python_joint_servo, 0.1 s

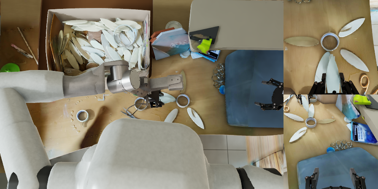R joints 51 112 -84 -101 44 -26 51, 284 -408 152, 36 61 -71, 93 -33 18, 69. L joints -67 31 95 -111 -59 52 -10, 283 -65 56, -3 -50 -87, -100 -4 6, 29. Camera 52 6 1021, 25 0 -97, 1 -100 0
right.servo_j([0.897, 1.950, -1.473, -1.764, 0.774, -0.449, 0.888])
right.gripper.move(0.069)
left.servo_j([-1.169, 0.541, 1.665, -1.941, -1.027, 0.911, -0.170])
left.gripper.move(0.029)

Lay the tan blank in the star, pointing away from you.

right.gripper.move(0.070)
left.servo_j([-1.134, 0.497, 1.628, -1.913, -1.071, 0.939, -0.111])
left.gripper.move(0.000)
